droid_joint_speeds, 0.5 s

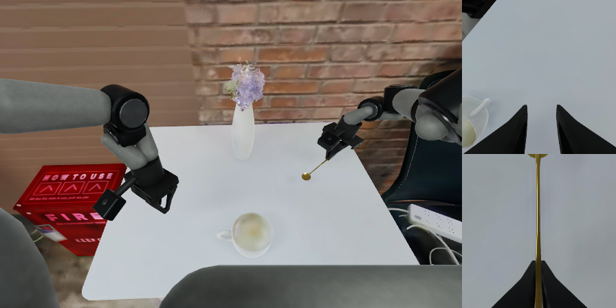R joints -59 12 -26 -10 -53 -57 -63, 557 -243 68, -11 20 -97, 78 62 4, 5. L joints -75 62 -88 -108 -97 -66 3, 336 223 143, -14 -6 -99, 60 79 -13, 26. Torso joints 617. Base. Camera 63 63 592, 69 1 -72, 0 -100 -1

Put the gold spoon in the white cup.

[0.19, 0.40, -0.38, -0.91, 0.59, 0.24, -0.34, 1.00, 0.00, 0.00, 0.00, 0.00, 0.00, 0.00, 0.00, 0.69, 0.000, 0.000, 0.000, 0.000]
